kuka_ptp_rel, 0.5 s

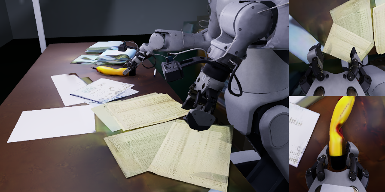R joints -97 -51 98 -111 -53 23 50, 433 -442 23, 68 -20 -71, -28 -96 0, 51. L joints 77 -8 -79 -128 9 30 -64, 372 330 150, 40 -5 -91, -13 -99 0, 85. Camera 585 811 433, -19 -90 -40, -98 20 0

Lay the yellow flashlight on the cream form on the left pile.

R: PTP_REL {A1 0.74, A2 5.20, A3 1.75, A4 -11.25, A5 1.38, A6 -0.58, A7 9.45}
R: GRIP(10.6)
L: PTP_REL {A1 -0.30, A2 -0.40, A3 0.19, A4 -0.21, A5 0.53, A6 -2.99, A7 0.52}
L: GRIP(86.0)
